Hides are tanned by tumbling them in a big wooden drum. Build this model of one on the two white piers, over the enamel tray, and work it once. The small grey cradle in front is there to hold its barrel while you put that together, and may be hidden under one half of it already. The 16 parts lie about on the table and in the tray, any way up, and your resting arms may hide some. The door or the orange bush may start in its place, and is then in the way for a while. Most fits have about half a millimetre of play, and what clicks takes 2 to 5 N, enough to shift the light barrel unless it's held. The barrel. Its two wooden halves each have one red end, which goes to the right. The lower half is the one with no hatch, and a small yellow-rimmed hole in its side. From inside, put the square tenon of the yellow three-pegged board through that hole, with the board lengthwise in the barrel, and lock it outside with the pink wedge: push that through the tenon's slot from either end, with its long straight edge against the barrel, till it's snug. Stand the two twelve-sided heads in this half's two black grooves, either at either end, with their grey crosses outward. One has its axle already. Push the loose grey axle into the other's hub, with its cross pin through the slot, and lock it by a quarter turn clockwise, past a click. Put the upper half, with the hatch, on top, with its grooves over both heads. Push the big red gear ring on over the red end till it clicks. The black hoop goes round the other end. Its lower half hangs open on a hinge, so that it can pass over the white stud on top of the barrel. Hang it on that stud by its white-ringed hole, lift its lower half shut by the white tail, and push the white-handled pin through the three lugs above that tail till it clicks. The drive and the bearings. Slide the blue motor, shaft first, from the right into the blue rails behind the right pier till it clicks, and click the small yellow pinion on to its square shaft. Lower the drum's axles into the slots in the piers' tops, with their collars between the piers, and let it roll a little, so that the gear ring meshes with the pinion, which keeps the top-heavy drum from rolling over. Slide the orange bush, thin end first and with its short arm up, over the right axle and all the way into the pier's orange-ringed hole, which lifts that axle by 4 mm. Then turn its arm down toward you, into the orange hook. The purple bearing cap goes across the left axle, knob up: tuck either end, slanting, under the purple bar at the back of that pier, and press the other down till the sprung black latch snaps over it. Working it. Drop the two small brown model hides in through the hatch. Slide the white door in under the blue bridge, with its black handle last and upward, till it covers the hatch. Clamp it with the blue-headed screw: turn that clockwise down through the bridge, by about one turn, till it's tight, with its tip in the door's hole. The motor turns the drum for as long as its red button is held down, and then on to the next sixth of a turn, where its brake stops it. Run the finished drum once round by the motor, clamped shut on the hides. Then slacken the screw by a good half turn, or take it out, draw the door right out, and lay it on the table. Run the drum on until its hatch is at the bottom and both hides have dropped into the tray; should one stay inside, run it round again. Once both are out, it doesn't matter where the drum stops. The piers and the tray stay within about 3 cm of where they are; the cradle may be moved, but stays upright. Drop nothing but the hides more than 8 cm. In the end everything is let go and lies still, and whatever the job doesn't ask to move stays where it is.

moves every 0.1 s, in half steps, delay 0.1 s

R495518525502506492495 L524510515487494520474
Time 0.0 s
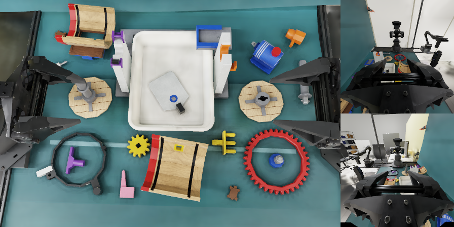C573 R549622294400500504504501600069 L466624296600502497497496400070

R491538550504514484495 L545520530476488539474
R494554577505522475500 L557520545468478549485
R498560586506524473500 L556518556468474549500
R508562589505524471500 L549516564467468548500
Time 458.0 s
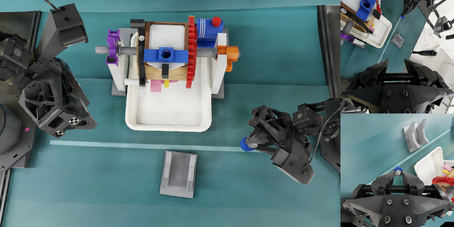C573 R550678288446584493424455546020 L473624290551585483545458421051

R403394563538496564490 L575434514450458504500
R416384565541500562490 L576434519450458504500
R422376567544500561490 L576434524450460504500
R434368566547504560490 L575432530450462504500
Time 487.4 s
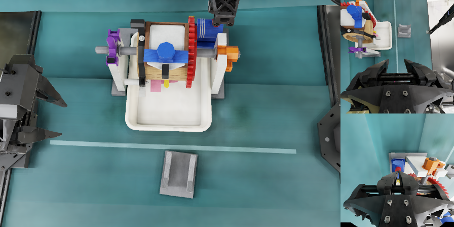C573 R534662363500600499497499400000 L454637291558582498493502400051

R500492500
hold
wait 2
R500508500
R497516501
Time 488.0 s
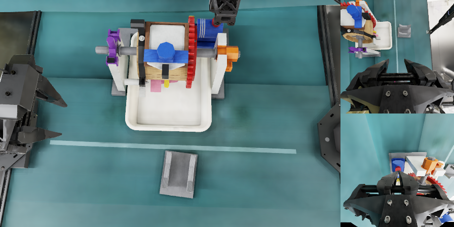C573 R534661363500600500497500400000 L454637291558582498493502400051

R497522501
R497516501
R498518499
R498522499
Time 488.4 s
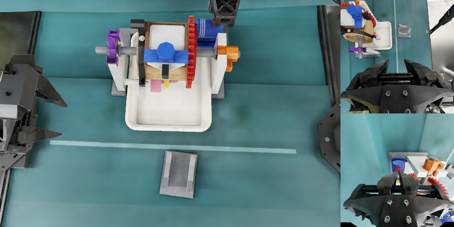C573 R534662363499600500497500400000 L454637291558582498493502400051

R498528499
R498530499
R498526499
R498522499
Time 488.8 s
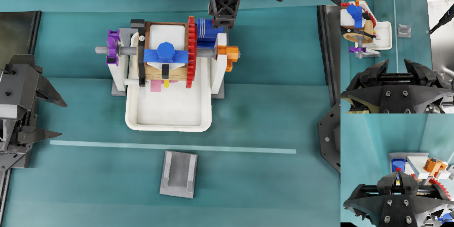C573 R534664363499600501497501400000 L454637291558582498493502400051

R498520499
R498520499
R498520499
R498518499
R498518499
R498512499
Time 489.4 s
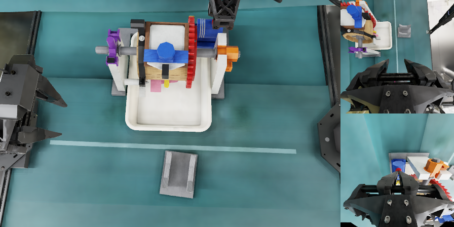C573 R534665363499600501497501400000 L454637291558582498493502400051

R498506499
hold
hold
hold
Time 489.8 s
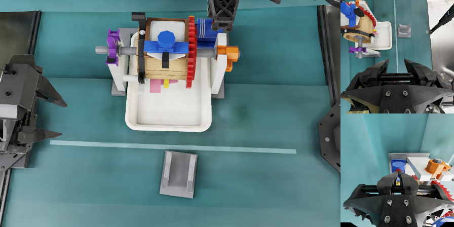C573 R534666363500600500497500400000 L454637291558582498493502400051

hold
hold
hold
hold
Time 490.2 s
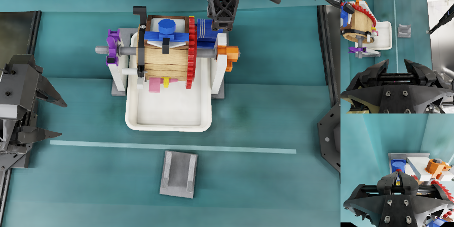C573 R534666363500600500497500400000 L454637291558582498493502400051

hold
hold
hold
hold
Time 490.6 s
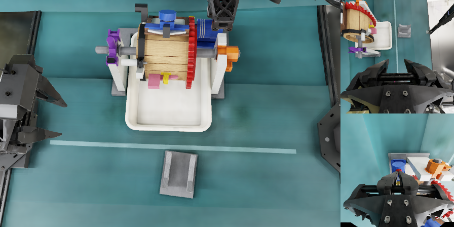C573 R534666363500600500497500400000 L454637291558582498493502400051

hold
hold
hold
hold
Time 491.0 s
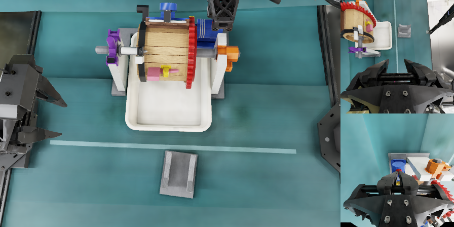C573 R534666363500600500497500400000 L454637291558582498493502400051

hold
hold
hold
hold
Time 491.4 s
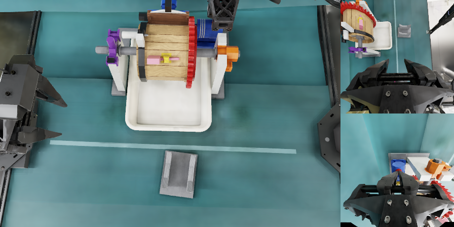C573 R534666363500600500497500400000 L454637291558582498493502400051

hold
hold
hold
hold
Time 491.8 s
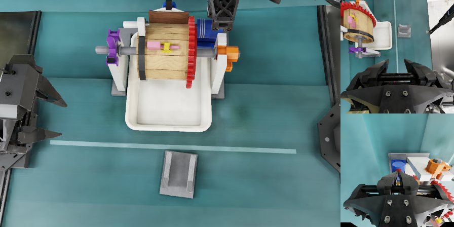C573 R534666363500600500497500400000 L454637291558582498493502400051

hold
hold
hold
hold
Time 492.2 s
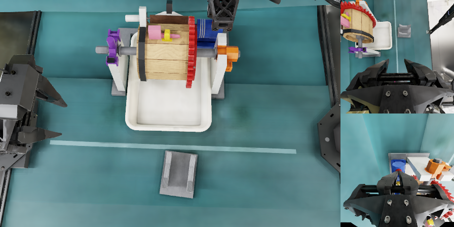C573 R534666363500600500497500400000 L454637291558582498493502400051

hold
hold
hold
hold
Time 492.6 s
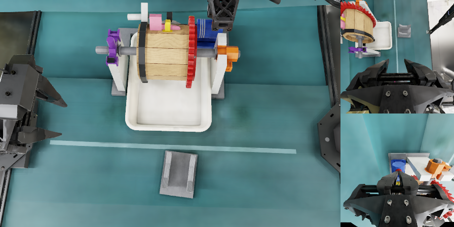C573 R534666363500600500497500400000 L454637291558582498493502400051

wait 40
R502474501
R501448498
R501452498
R498466499
R497476501
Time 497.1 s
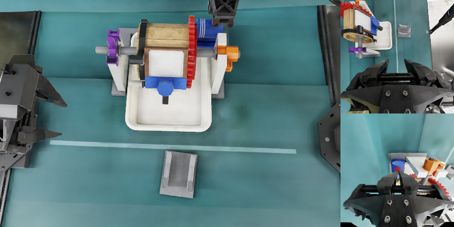C573 R534663363501600499497499400000 L454637291558582498493502400051

R498480504
R499482502
R497484501
R499484502
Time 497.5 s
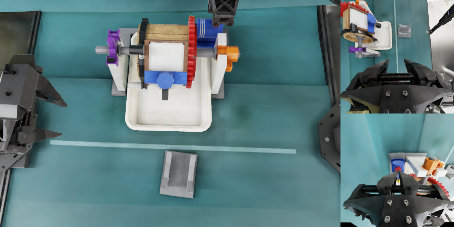C573 R534662363501600499497499400000 L454637291558582498493502400051

R498488499
R500494500
hold
hold
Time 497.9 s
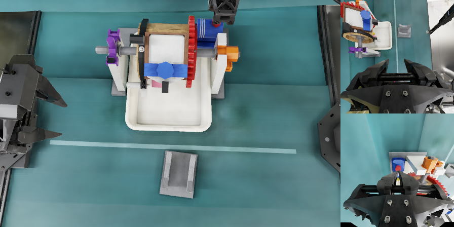C573 R534660363500600500497500400000 L454637291558582498493502400051

hold
hold
hold
hold
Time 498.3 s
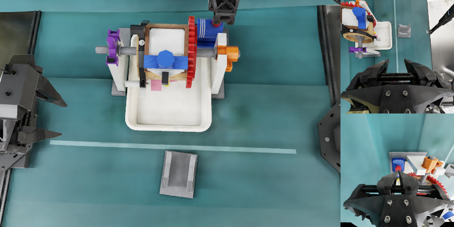C573 R534660363500600500497500400000 L454637291558582498493502400051

hold
hold
hold
hold
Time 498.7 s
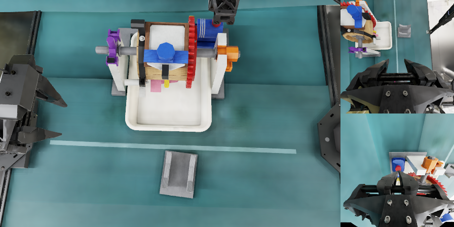C573 R534660363500600500497500400000 L454637291558582498493502400051

hold
hold
hold
hold
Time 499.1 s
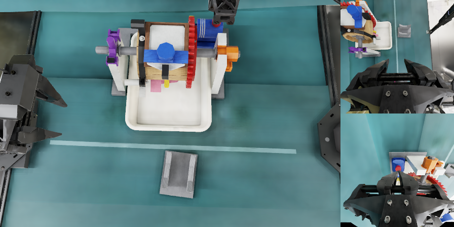C573 R534660363500600500497500400000 L454637291558582498493502400051

hold
hold
L533468514518516510500
L566434525532532520500
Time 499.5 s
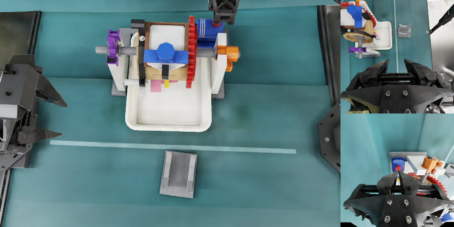C573 R534660363500600500497500400000 L455636291557582498491504401051

L591418539537540527500
L597420547536540529500
L599430552532542529500
L597438556527546529500
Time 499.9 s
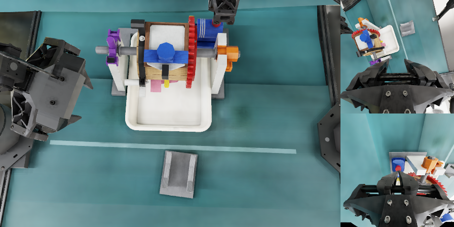C573 R534660363500600500497500400000 L470625296542591505462523410051

L593452563524548531500
L590462568518548533500
L583476573514550533500
L576484578510550531500
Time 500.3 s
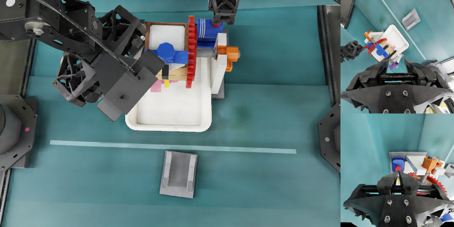C573 R534660363500600500497500400000 L487620307523597509430523432051

L565498581504552530500
L558506585501552530500
L539528574498542524500
L523544561497532519500
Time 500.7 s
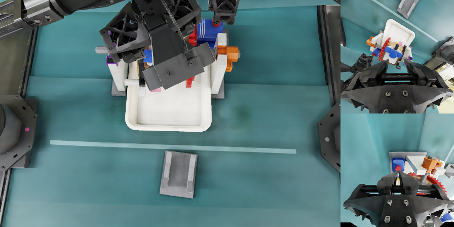C573 R534660363500600500497500400000 L500624321504600508408507461051

L508524534496518507500
L499498513498508499500
L495478502498502495500
L494476499499500493500
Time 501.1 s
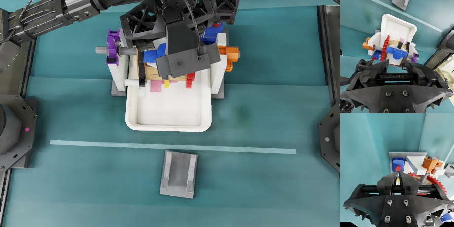C573 R534660363500600500497500400000 L503631327497600507404499471051

L494474499499500493500
L494476499
L493476501
L493480501
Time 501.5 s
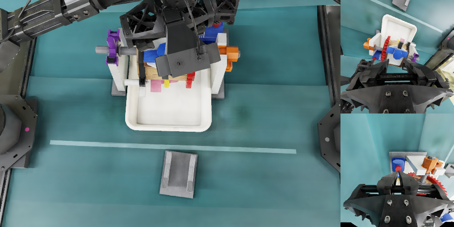C573 R534660363500600500497500400000 L503630327498600506404500471051

L496486500
L497492501
hold
hold
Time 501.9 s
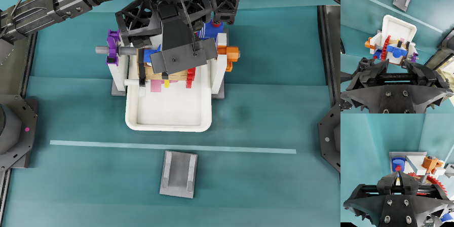C573 R534660363500600500497500400000 L503628327500600506404502471051

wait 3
L500520500502500501500
L498534499504498502500
L498540499
L499538497504498502500
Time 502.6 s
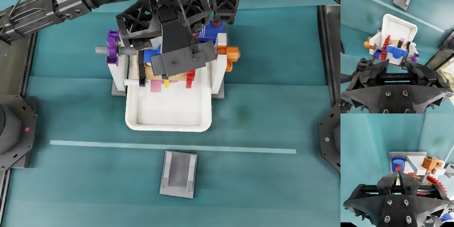C573 R534660363500600500497500400000 L502631327500600507404502471051

L498526495
L500520496
L499520493
L500522496
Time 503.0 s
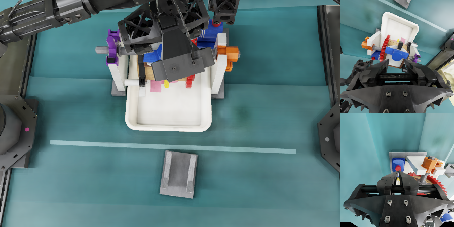C573 R534660363500600500497500400000 L502635328500600508405503470051

L500522496
L500522496
L497520496
L498512495
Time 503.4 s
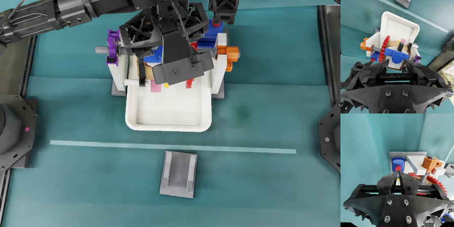C573 R534660363500600500497500400000 L502638328500600508405503470051

L500508496
L498506495
L498504495
L498504495
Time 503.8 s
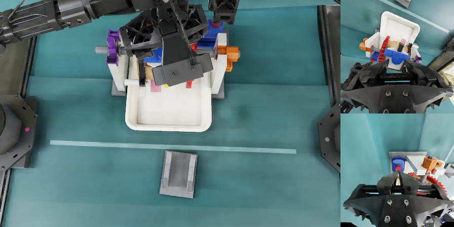C573 R534660363500600500497500400000 L502639328500600509404503471051

L498504495
L500504496
hold
L499502497501500503471
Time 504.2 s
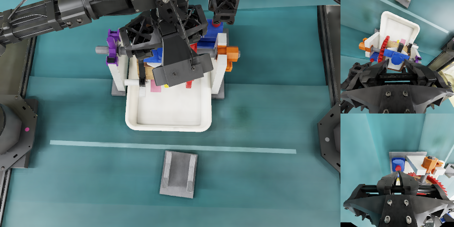C573 R534660363500600500497500400000 L502639328500600508405502470051

L500502496501500503471
L502504496500500500483
L502502496500502500489
L501502498499500502489
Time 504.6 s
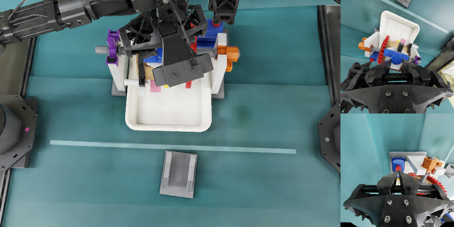C573 R534660363500600500497500400000 L502639328499600509405502469034

L501502498499500502489
hold
hold
hold
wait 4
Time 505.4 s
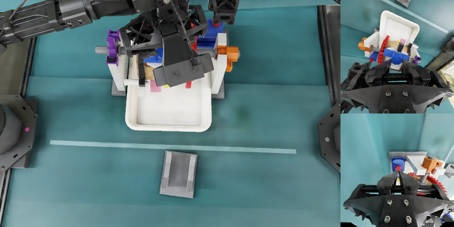C573 R534660363500600500497500400000 L502639328499600509405502469034

L501500498500458496490
L501500498500416491490
L501500498501390489490
L502498501501388489490
L503498499501386489490
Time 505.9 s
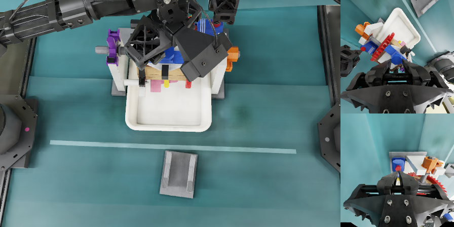C573 R534660363500600500497500400000 L502639327498600508434505425034

L504498500501386489490
L504498502502386488490
L504498502502388488490
L505498503502388488490
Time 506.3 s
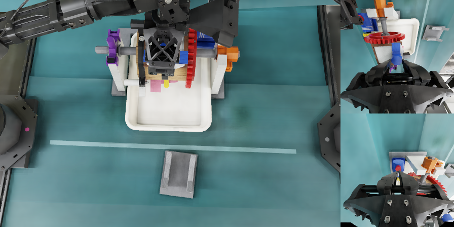C573 R534660363500600500497500400000 L502639327498600508503508400034

L504498505502386488490
L504498505502386488490
L503498506502386488490
L502496508504386489490
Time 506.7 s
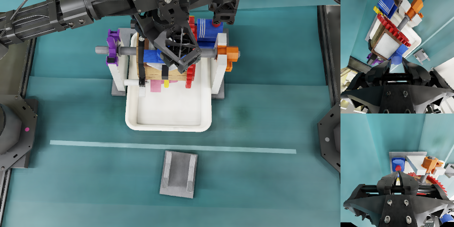C573 R534660363500600500497500400000 L502639326499600507570506429034

L502498508504386489490
L501498507504386489490
L501496507502386488490
L500498509503386490490
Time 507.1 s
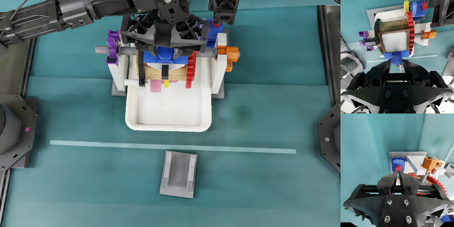C573 R534660363500600500497500400000 L502638326499600508600501495033

L498496508503386490490
L498498508503384490490
L498498508501384489490
L496498507501386489490
